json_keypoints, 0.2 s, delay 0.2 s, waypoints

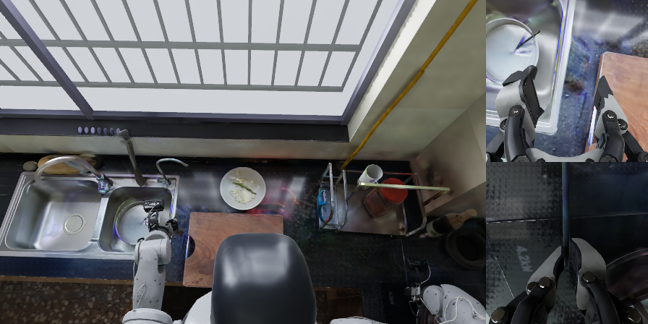R 164 -619 232, 22 -2 -98, -5 -100 1, 5. L 385 329 340, 64 10 -76, 15 -99 0, 59. Camera 70 14 1516, 44 2 -90, 3 -100 -1
{"right": {"points": [137.9, -616.0, 348.8, 164.6, -606.3, 231.6, 163.4, -630.8, 231.8]}, "left": {"points": [308.7, 317.6, 431.8, 391.3, 290.4, 340.2, 379.3, 368.4, 340.3]}}

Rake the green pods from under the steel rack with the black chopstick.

{"right": {"points": [144.5, -614.6, 332.3, 171.7, -606.8, 215.3, 170.6, -627.3, 215.4]}, "left": {"points": [308.1, 317.2, 431.1, 391.1, 290.0, 339.6, 378.9, 369.0, 340.0]}}
